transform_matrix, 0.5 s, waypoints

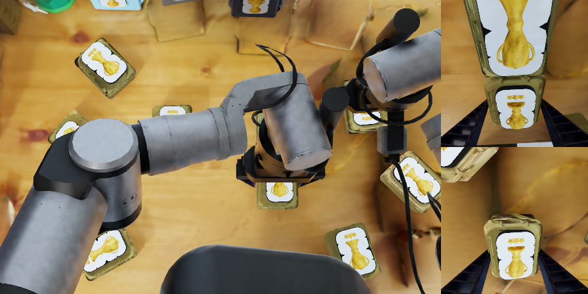R 445 -218 38, 0 0 -100, -20 98 0, 67. L 291 -74 36, -13 -1 -99, 10 -100 0, 77. Camera 136 10 1130, 19 2 -98, 9 -100 0
right matrix: -0.981 -0.196 -0.004 0.445 -0.196 0.981 -0.001 -0.218 0.004 -0.001 -1.000 0.038; gripper: 0.067
left matrix: 0.987 0.097 -0.128 0.291 0.096 -0.995 -0.015 -0.074 -0.129 0.002 -0.992 0.036; gripper: 0.077

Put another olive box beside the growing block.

right matrix: -0.703 -0.711 0.001 0.397 -0.711 0.703 -0.002 -0.191 0.001 -0.002 -1.000 0.087; gripper: 0.052
left matrix: 0.905 0.401 -0.139 0.275 0.409 -0.912 0.035 -0.031 -0.113 -0.089 -0.990 0.079; gripper: 0.092
